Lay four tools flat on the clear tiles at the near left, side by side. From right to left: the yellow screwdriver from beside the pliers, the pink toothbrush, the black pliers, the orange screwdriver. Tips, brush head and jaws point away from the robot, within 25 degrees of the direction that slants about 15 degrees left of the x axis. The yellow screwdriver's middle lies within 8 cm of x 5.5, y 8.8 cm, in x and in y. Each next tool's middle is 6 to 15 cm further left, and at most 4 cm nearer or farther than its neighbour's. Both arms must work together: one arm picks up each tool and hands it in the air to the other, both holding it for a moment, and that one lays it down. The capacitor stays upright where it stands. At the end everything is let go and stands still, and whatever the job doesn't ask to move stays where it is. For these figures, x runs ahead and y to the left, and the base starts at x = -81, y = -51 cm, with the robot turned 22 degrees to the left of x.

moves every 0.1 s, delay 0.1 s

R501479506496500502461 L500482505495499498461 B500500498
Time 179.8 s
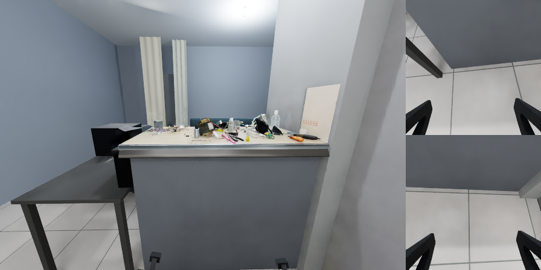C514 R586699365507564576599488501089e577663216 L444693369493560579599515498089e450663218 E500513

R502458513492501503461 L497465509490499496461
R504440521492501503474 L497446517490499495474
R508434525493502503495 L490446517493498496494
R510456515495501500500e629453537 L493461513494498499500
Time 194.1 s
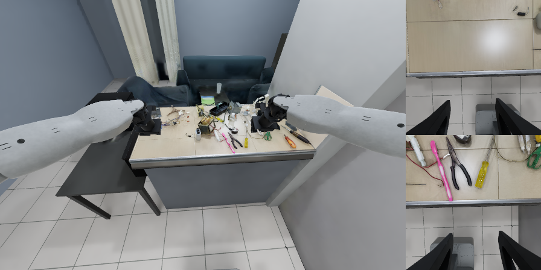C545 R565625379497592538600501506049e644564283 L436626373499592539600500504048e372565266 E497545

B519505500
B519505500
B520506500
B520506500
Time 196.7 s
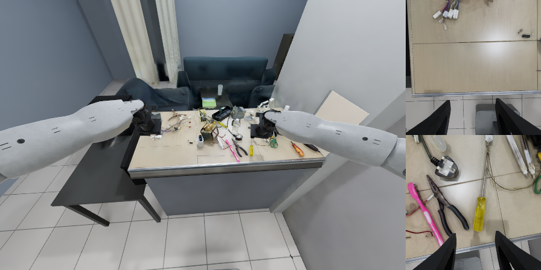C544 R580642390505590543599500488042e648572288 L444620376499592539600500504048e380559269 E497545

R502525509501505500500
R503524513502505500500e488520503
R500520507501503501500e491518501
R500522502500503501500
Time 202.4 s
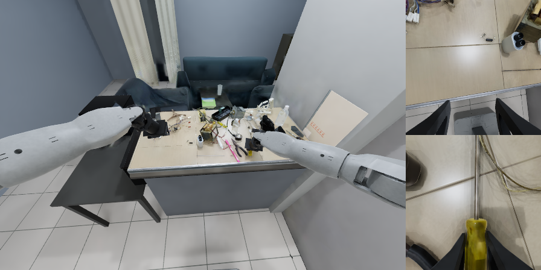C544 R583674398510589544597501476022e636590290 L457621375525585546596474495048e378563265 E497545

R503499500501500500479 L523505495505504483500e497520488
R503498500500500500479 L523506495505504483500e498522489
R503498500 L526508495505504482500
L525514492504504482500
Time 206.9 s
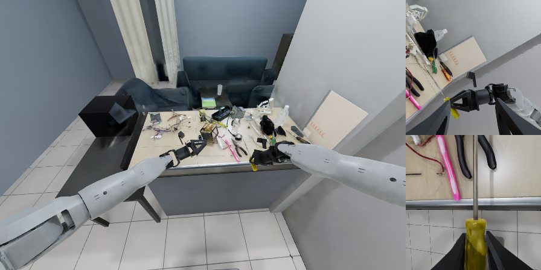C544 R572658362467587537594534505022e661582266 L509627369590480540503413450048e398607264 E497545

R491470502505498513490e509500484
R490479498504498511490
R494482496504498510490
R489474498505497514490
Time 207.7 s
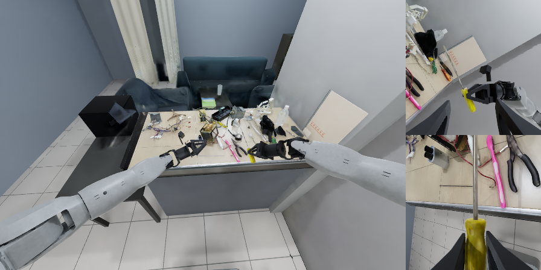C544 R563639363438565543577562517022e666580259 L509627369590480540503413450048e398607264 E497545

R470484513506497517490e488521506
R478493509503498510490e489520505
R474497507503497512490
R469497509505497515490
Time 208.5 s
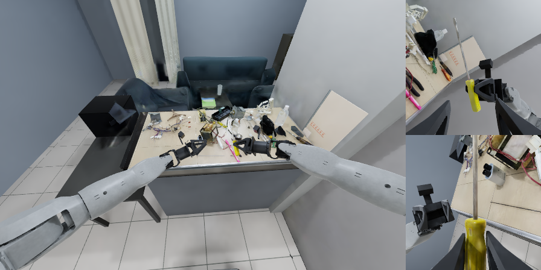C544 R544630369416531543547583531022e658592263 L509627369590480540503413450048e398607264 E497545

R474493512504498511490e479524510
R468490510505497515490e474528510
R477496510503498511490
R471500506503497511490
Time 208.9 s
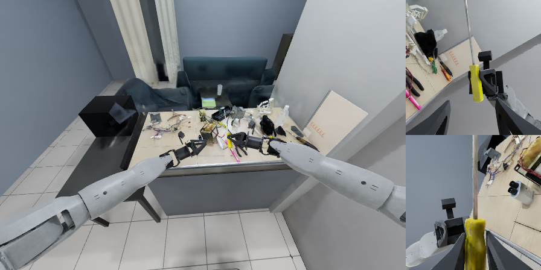C544 R535624375410513543531587539022e651600268 L509627369590480540503413450048e398607264 E497545

R470491509505497514490
R478493512504499511490
R477493509503498509490
R479491507504498509490
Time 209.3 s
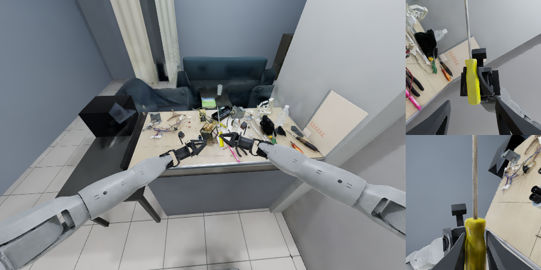C544 R525623377408497539515589543022e642606272 L509627369590480540503413450048e398607264 E497545

R483493510504499509490
R486495507502499506490e482513505
R488496505502499505490e484511503
R490497503501499505490
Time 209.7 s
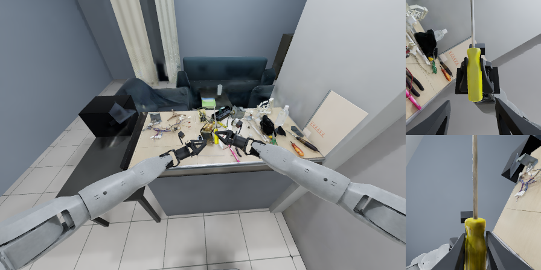C544 R520620380408486537505588547022e636610275 L509627369590480540503413450048e398607264 E497545

R491499504501500504490
R491498503501500503490
R492496503502500503490
R493496503502499504490
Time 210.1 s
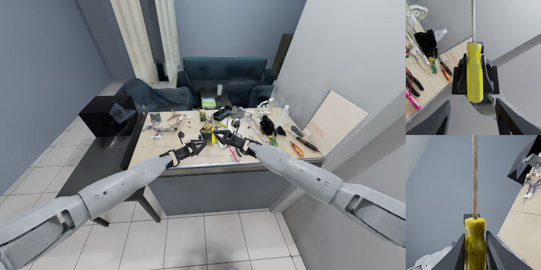C544 R517620380408481535500588548022e632613276 L509627369590480540503413450048e398607264 E497545

R493496504501499504490
R495498503
R496497502
R499497501
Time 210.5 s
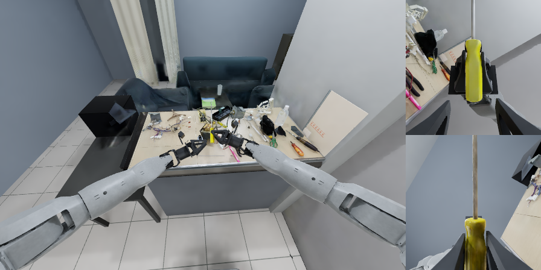C544 R515620381409477534497587549022e629614277 L509627369590480540503413450048e398607264 E497545

R499497501
R499498502
R500498502
R499498501
R499498500
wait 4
L510495506
L521491512
L524489513
L525487510
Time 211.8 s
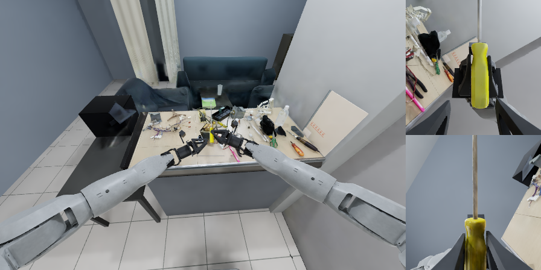C544 R515620381409477534497587549022e629614277 L512627372590482541505413451048e400607265 E497545

L517491506
L510496505
L505499503500500500460
L502499501500500500460
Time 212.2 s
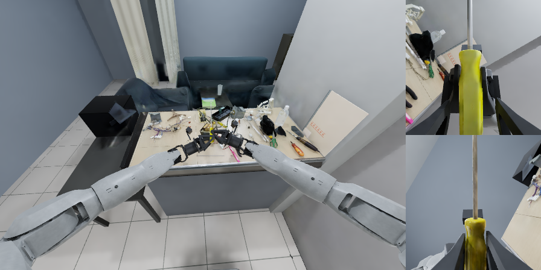C544 R515620381409477534497587549022e629614277 L519623373590480539503413450042e404608269 E497545

L500499501500500500464
L500499500500500499478
L500498500500500499478
L499499500500500500478
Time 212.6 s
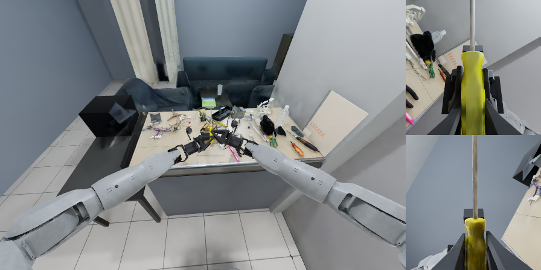C544 R515620381409477534496587549022e629614277 L519624374590481540503413450022e405608269 E497545

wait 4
R501499501500501499522
R500499500500500499522
R501499500501500500520
hold
hold
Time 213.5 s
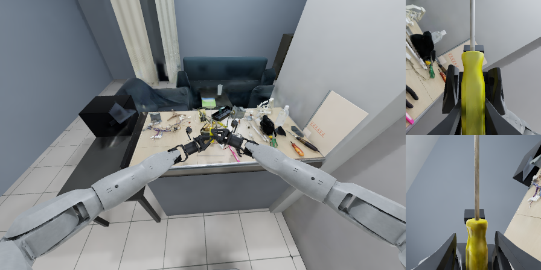C544 R514619381409477534496587550042e629614277 L519624374590480540503413450022e405608269 E497545

hold
hold
R511503497500501498500 L491502498499500502490
R521506493499501496500 L482504495499499503490
R529509491499501491486 L474507496498497508490e481493485
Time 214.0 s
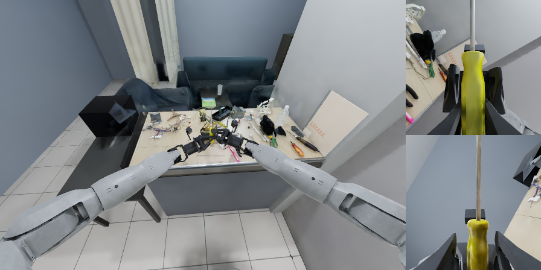C544 R516619380409477534497587550042e630613276 L518624373590481539503413451022e403608269 E497545

R532513493498502487486 L470510499496496513490e478490484
R531512494498502483492 L470511500495496516490
R527510492499501482500 L472511500495495517490
R526508493499501481500e524483488 L472507502496495518490
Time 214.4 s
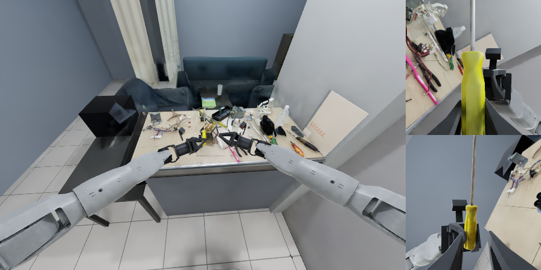C544 R527625378407496537515587548027e641608272 L508629373589500545522412457022e396604264 E497545

R527506495499502481500e522484489 L471504503496495518490
R526507494499502482500 L471505504496495518490
R526510492498502481500 L471506503496495518490
R526511492498502480500 L472507502496495518490
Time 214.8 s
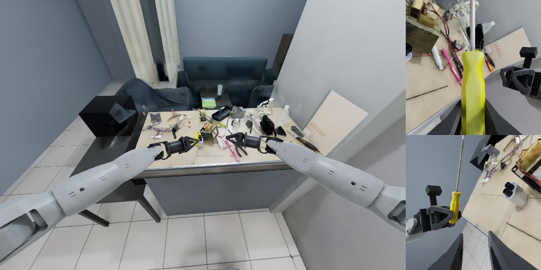C544 R537628376411521540539580545027e649601268 L497633374583526550546419465022e389596261 E497545

R526506493499502481500 L473507502495496518490
R526506495499502482500 L474508503495496518490e493491497
R525507495499502481500 L474508503496495518490e496493498
R521513495498501481500 L480512502496495517490
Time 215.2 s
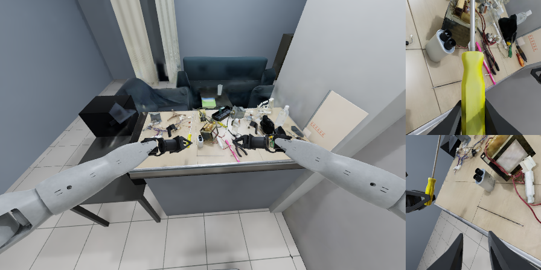C544 R547633374421545542561568542027e655595266 L486637376569550552568432474022e385591261 E497545

R516515496498501481500 L485519499495495518490
R511519500499502481500 L491522499495495518490
R506521500499501482500e492504507 L496521500495496517490
R502523500498501482500 L501523500495497517490
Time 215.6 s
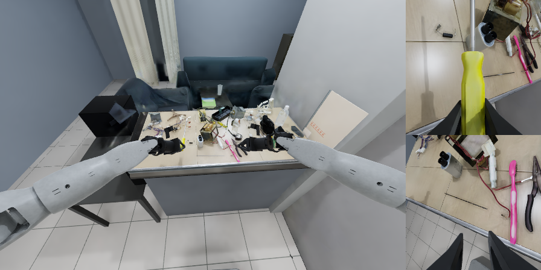C544 R555641374439566544579549538027e656592267 L477646376549569553586451485022e386590262 E497545

R499526499498501482500 L502525501495496517490
R499525501498501482500 L500526501495496518490
R500524501498501483500 L500524500495496517490e519513515
R499512503499501490500 L503513501497498510490e514510509
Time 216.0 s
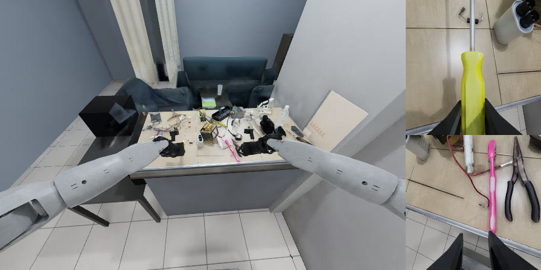C544 R557652374459581543590527534027e652595271 L476656375526583549596473494022e391592268 E497545

R498510502499500491500 L504511501498498507490
R501512501499500490500e493494513 L500516499497498509490
R503513502499501490500e493492514 L497517499497497510490
R499505503500500494500 L499510500498498507490
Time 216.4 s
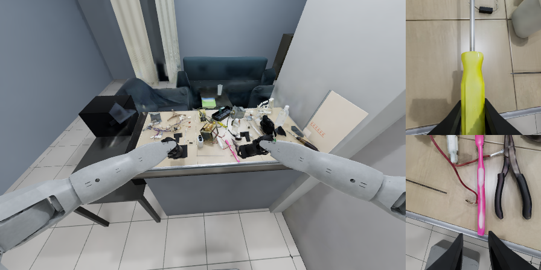C544 R558660374473587541593514533027e648595275 L475662375513588546599486498022e396595271 E497545

R498500505501501495500 L503506501499499505490
R500502503500501495500 L502505501499499505490e506494510
R500506501499500495500e496493509 L500506501499499505490e505492511
R499508499499500495500e496490511 L499504502499499505490
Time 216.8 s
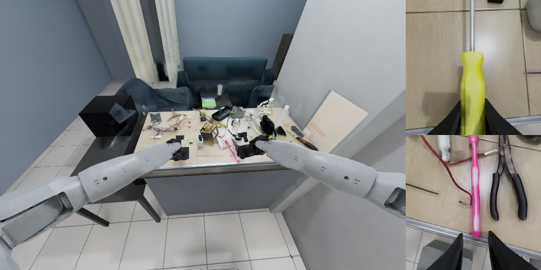C544 R558661375480588542595507532027e646594278 L475667374506590544600494499022e399596274 E497545

R500501502500500497500 L500500504500499503490
R499497505501500498500 L500501503500499503490
R500499504500500497500 L500503501500499504490e503492509
R499502501 L500503500500499503490e502491508
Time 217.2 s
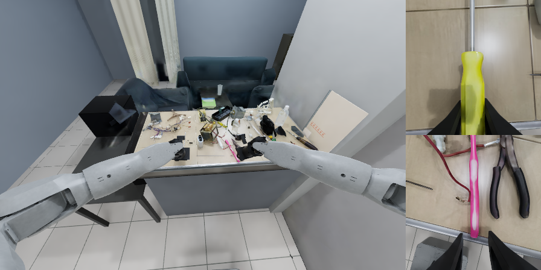C544 R559663375484590542595502532027e645592280 L475668375501590543600499501022e400595276 E497545

R497500500e499494505 L501497502
R498500499e500493504 L501493505
R500497501 L500495503
R500496502 L500498501
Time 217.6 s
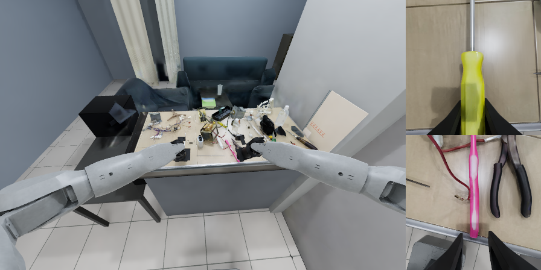C544 R559665375486590541595500532027e645591281 L475669375499590543600500501022e400593278 E497545

hold
R500501498
hold
hold
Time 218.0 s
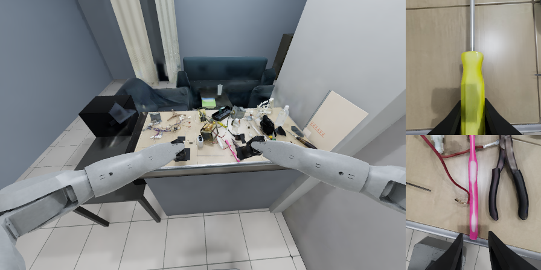C544 R559664375486590541595500532027e644591281 L475669375499590543600501501022e400593278 E497545

hold
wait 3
R498511503 L499504500
R497522505 L499509500
R497525505 L500510500
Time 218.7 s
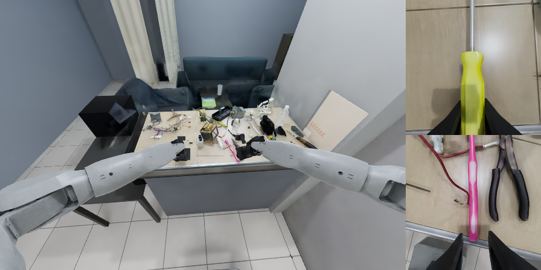C544 R559665377486590542595501532027e644592282 L475669376498590544600501502022e401593278 E497545

R494523500 L501511498
R496516499 L502508498e501493505
R499510500e498497504 L501506498e500491505
R500506500e500494504 L500502501
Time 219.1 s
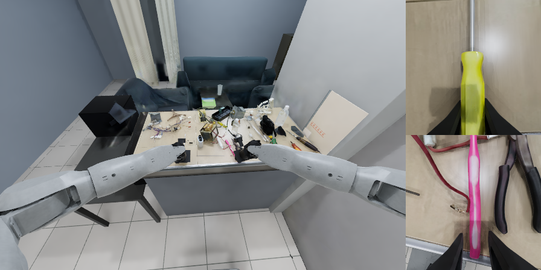C544 R558673377486590541595501532027e641594283 L475673375498590543600501502022e401593278 E497545

R500500500 L500500500500500500490 B500500500
R500500500 L500500500
R500502498
R500502498
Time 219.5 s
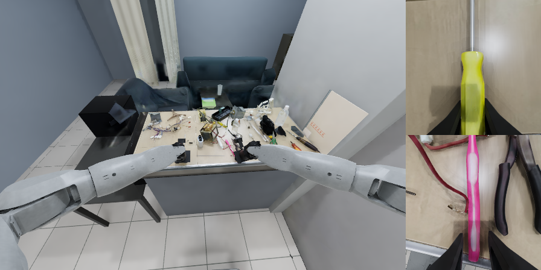C544 R558674377486590541595500532027e641593284 L474673375498590544600502502022e401593279 E497545

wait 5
R499500500 L500498500501500499490
R498501500 L501497500501500498490
R499501501500500500473 L500498500500500498518
R498501500500500500473 L501499500500500499518
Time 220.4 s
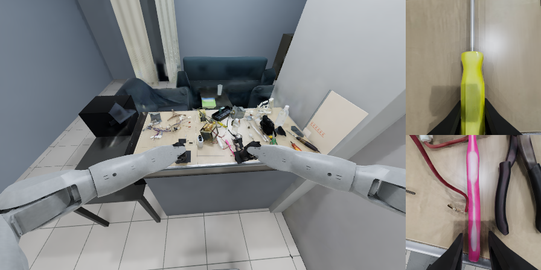C544 R557674377485590541595501532021e641593284 L475673375499590543600501501022e402593279 E497545

R501501501500500499486 L500499500500500499517
R502500501500500499489
R502500501500500499489
R502501501500501499489
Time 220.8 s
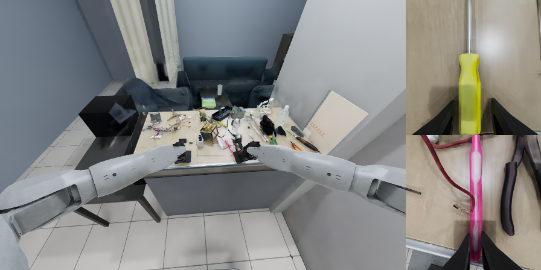C544 R557674377484590541595502532012e641593284 L476673375500590543600500501039e402593279 E497545

R502500501
R510498499 L500487500
R519495496 L500476500
R522490494 L501469502502501496500
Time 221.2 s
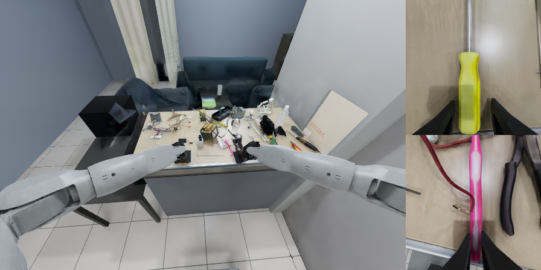C544 R557674377485590541595501532012e641593284 L476671374500590543600499501039e401592279 E497545

R525485495 L501467505504502493500
R518474497500500501490e518480493 L500473502504503489500e482484490
R511466497500499502490e517477495 L500477500504503487500e481487487
R507456501501499506490 L500478500504503485500
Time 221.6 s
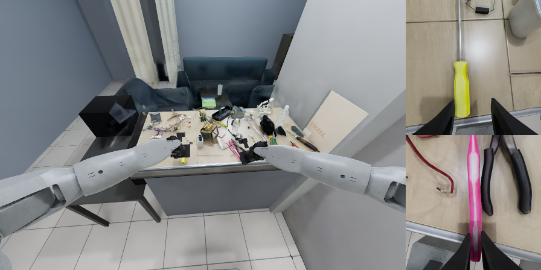C544 R564670373485590540595502532012e647589280 L478659375513588547599487497039e396588276 E497545

R500452503502499510490 L500478501505503485500
R494456499502499515490 L500480500505504485500
R492463495502498517490 L500482499504504485500
R492467493502498519490 L501482499504503485500
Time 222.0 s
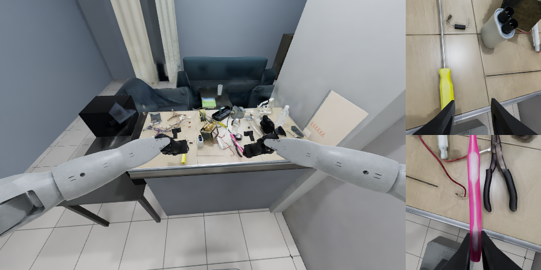C544 R563654373470586541593516534012e654582276 L480650376536579550593465489039e389585270 E497545

R493469493502498519490 L501480500505503484500
R492470493501498520490 L502480499505504484500
R491471494501498520490 L501482499504504485500
R486474495502498520490 L502483500504503485500e495507487
